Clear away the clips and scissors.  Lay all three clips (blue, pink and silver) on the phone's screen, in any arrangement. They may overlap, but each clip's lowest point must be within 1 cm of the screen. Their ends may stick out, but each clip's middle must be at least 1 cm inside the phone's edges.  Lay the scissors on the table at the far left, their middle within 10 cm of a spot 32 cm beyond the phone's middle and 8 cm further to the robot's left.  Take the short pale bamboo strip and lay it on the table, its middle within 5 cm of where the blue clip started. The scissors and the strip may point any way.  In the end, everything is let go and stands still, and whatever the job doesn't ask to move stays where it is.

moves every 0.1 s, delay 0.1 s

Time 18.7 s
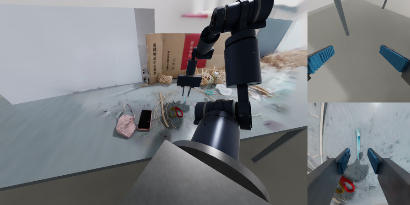C538 R558614418500600500598500480030e554496360 L328689227440566544559500581092e428639148 E445538

R500514499
R500506500
hold
hold
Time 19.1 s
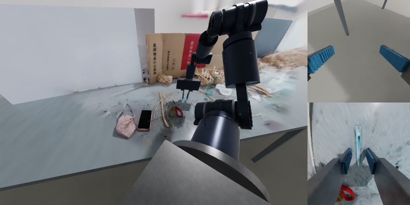C538 R558617418500600500598500479028e554497363 L328689227440566544559500581092e428639148 E445538

hold
R499502500
R499505500
R500506500500500500487
R500505500500500500487
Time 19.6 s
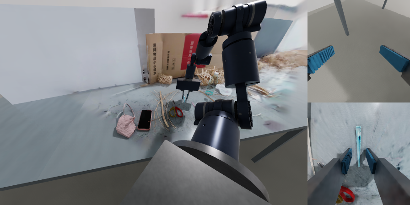C538 R558619418500600500598500479020e554498363 L328689227440566544559500581092e428639148 E445538

R500502500500500500481
R500501500500500500483
hold
hold
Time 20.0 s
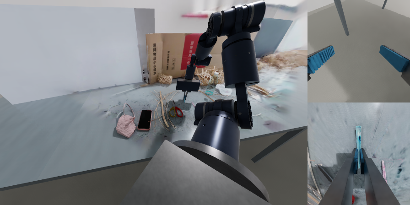C538 R558619418500600500598500479005e554497363 L328689227440566544559500581092e428639148 E445538

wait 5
R500493500500500500508
R500486500
R491474495
R482465490500499500500
R465470481500497500500
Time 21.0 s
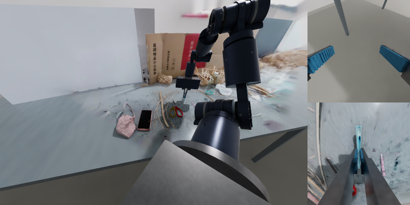C538 R554610416500600500598500479005e550494358 L328689227440566544559500581092e428639148 E445538

R451477472
R445486468500497500500
R444493468501496500500
R444498467501496499500
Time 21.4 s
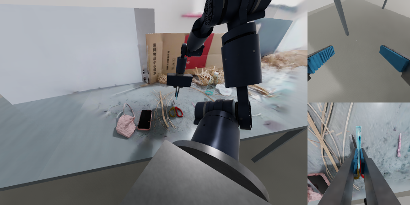C538 R528603402500600500599501484005e537489344 L328689227440566544559500581092e428639148 E445538

R443499467500496499500
R443500467500497500500
R443500466500497500500
R444502466500496500500
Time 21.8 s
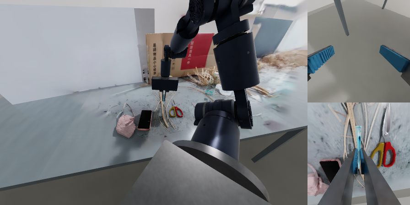C538 R506603390500600500599500487005e526489334 L328689227440566544559500581092e428639148 E445538

R444504466500496500500
R447509470
R451515472500498499500
R469521481
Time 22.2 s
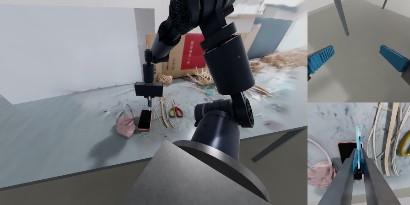C538 R483607378500600500600500491005e514493327 L328689227440566544559500581092e428639148 E445538

R485525490
R495519497
R499512499
R500506500
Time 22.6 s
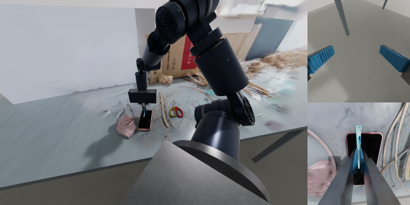C538 R479615376500600501600500492005e508496327 L328689227440566544559500581092e428639148 E445538

hold
hold
hold
R499499500500500500515
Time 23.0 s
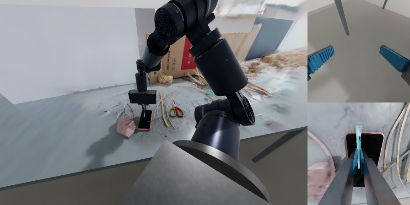C538 R479615376500600501600500492010e508497327 L328689227440566544559500581092e428639148 E445538

R500499500500500500515
R500499500500500500505
hold
hold
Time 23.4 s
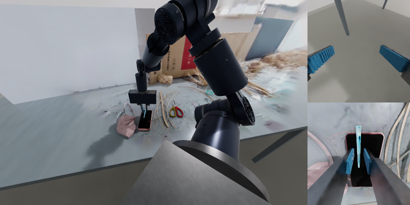C538 R479615375500600500600500492020e509496326 L328689227440566544559500581092e428639148 E445538

hold
R500493500
R501487500
R512478504
R523472507
R541476512500499501500
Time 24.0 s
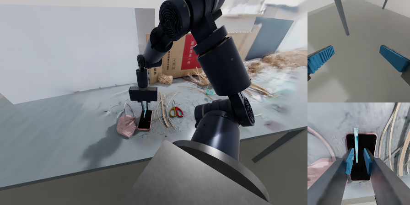C538 R484607376500600500600500493020e514493326 L328689227440566544559500581092e428639148 E445538

R555483515
R560490517500499500500
R560495517
R561498517
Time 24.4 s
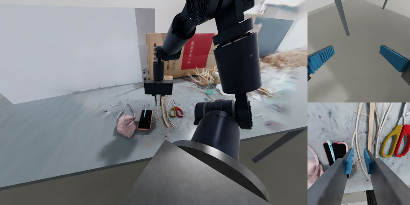C538 R512602384500600500600500495020e531486329 L328689227440566544559500581092e428639148 E445538

R561499517500499501500
R561500517500498501505
R561500517500499500505
R561500517
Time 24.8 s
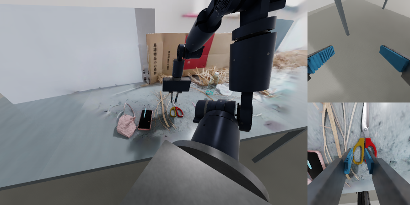C538 R539602390500600500600500497025e547484334 L328689227440566544559500581092e428639148 E445538

R561500517500499500500
R560501517
R558502516
R546503512500499501500
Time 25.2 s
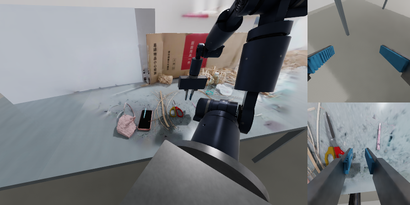C538 R562603396500600500600500499025e560485338 L328689227440566544559500581092e428639148 E445538

R535503510
R520506506
R507510502
R501506500
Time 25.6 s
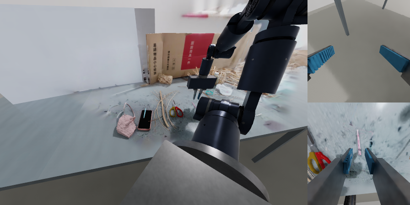C538 R572605399499600501600501499025e568487341 L328689227440566544559500581092e428639148 E445538

hold
hold
hold
R500506502500498499500
R500513503500497499500
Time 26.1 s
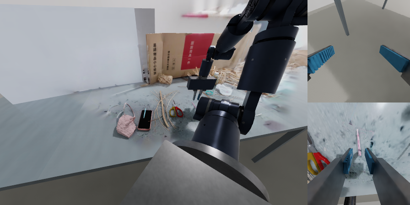C538 R572607399500600501600500500025e569488343 L328689227440566544559500581092e428639148 E445538

R499524502500495500500
R499531502500493500500
R499524500499495500500
R500514499
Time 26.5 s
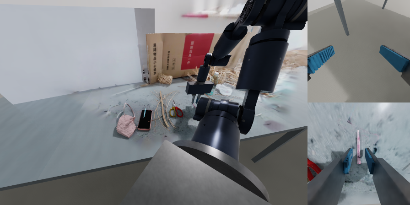C538 R571617400500600500600500508025e570490348 L328689227440566544559500581092e428639148 E445538

R500506500
hold
hold
hold
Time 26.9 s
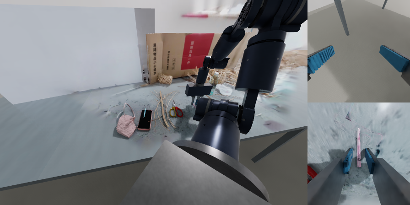C538 R571618400500600500600500508025e571492350 L328689227440566544559500581092e428639148 E445538

R500501500
R500502500
R500502500500500500490
R500502500500501500490
R500501500500501500481
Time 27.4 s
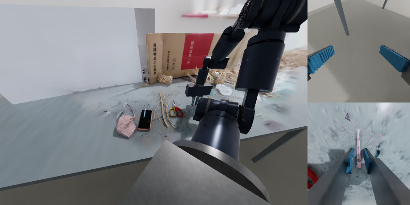C538 R572619400500600500600500508017e571492351 L328689227440566544559500581092e428639148 E445538

R500500500500500500484
hold
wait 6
R500493500500500500508
R500486500
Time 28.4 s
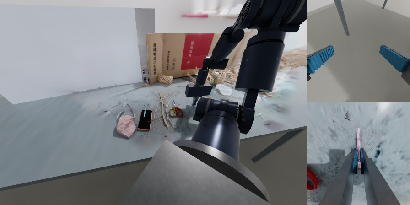C538 R571619399500600499600500508005e570491349 L328689227440566544559500581092e428639148 E445538

R491474495
R482466490
R464470481501501500500
R450477474501502500500
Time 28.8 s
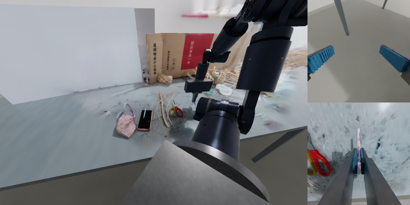C538 R563607395500600500600500507005e564487341 L328689227440566544559500581092e428639148 E445538

R445486470500502500500
R443494469500503500500
R442498469
R442499469500502500500
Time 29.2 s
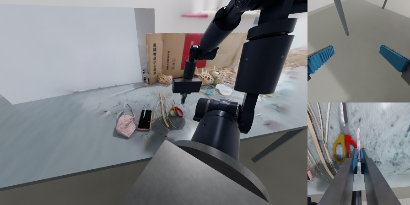C538 R537603383499600500600501503005e549483329 L328689227440566544559500581092e428639148 E445538

R443499469500503500500
R443500468500503499500
R443500468500503499500
R442500468500502500500
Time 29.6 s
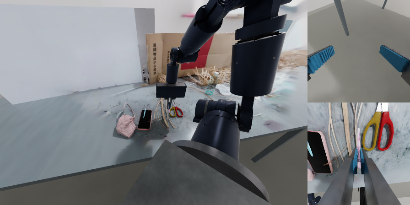C538 R509603368500600500600500496005e532484317 L328689227440566544559500581092e428639148 E445538

R442502468500502500500
R443504469500502500500
R447510471
R451515472500501499500
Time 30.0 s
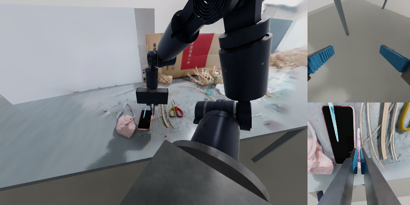C538 R488605357499600500600501494005e520489310 L328689227440566544559500581092e428639148 E445538

R468521482
R484526491
R495519497
R499512498
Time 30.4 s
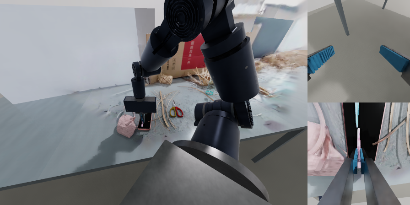C538 R478614353500600500600500493005e511493308 L328689227440566544559500581092e428639148 E445538

R500506500
hold
hold
hold
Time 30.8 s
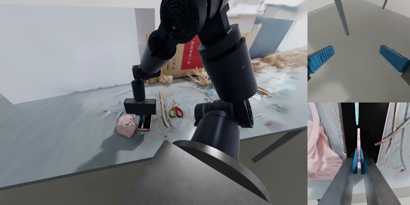C538 R478615353500600500600500493005e510494309 L328689227440566544559500581092e428639148 E445538

R500499500500500500515
R500499500500500500515
hold
hold
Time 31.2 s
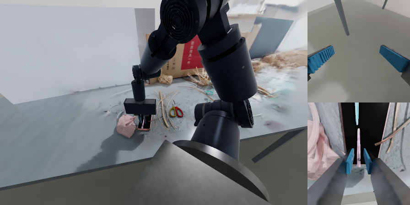C538 R478615353500600500600500493020e511494308 L328689227440566544559500581092e428639148 E445538

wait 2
R500492500
R500485500
R514477506500502500500
R528471513500503500500
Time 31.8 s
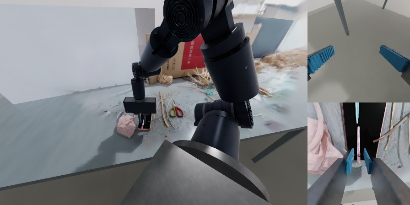C538 R480609353500600500600500492020e515492308 L328689227440566544559500581092e428639148 E445538

R545477520500506501500
R557485525500509501500
R561492526500510500500
R561496526500511500500
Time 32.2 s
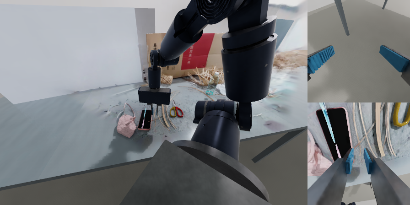C538 R506602364500600500598500479020e528486311 L328689227440566544559500581092e428639148 E445538

R562499526500512500500
R562500526500513500500
R563500523500513500500
R565500519500514500500
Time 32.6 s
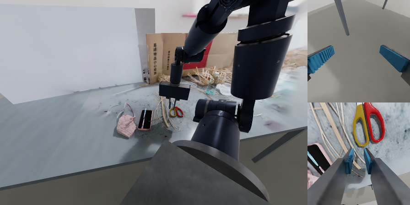C538 R530602373500600500593500463020e538483317 L328689227440566544559500581092e428639148 E445538

R566500516500515501500
R566500513500515501500
R566500509500515500500
R567500506500515500500
